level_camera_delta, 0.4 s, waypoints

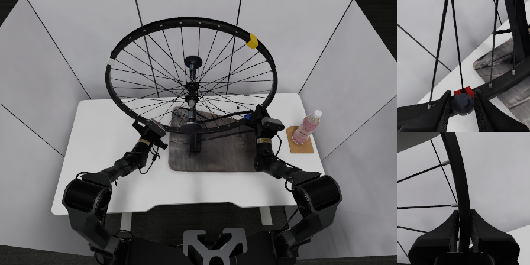R 240 754 541, 4 -11 99, 95 32 0, 13. L -181 862 529, 18 42 89, 75 53 -40, 28. Camera 1035, 0 87 50, 100 0 0

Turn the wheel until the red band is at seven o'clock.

R499497500501499500495 L503502497512485500472
